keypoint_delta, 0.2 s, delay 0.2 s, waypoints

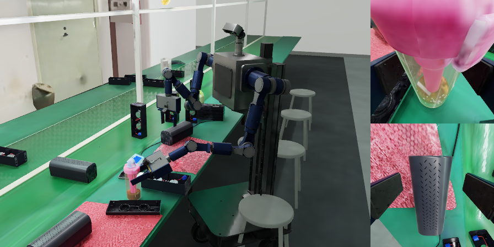R -101 744 2048, 0 100 1, -82 0 58, 86. L -236 770 1399, -88 38 -29, -32 1 95, 66. Camera 884, 0 34 94, 100 0 0

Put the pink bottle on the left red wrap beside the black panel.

R500500499503500500496500505 L464501488506498477498498511
